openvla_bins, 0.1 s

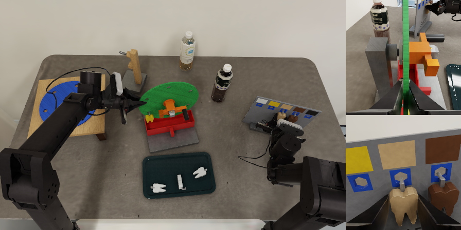R 405 8 861, 31 -73 60, 93 35 -5, 31. L -102 -44 790, 89 1 45, 23 85 -48, 5. Camera 873, 1 -50 -87

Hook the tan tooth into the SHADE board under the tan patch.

128 128 129 127 129 129 121 128 128 128 128 128 128 0
